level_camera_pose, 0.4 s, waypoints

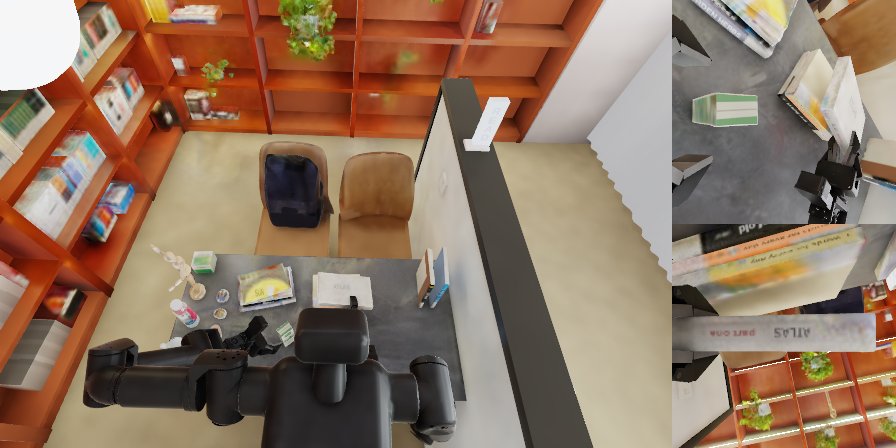R 74 1305 521, -4 13 99, 22 -97 13, 26. L -223 1259 370, 55 71 44, 63 0 -78, 81. Camera 1406, 1 82 57, 100 -1 0
R518826380496513599522403513026 L444815342555571544563500422081

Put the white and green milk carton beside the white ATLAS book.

R545820387503509600566425505000
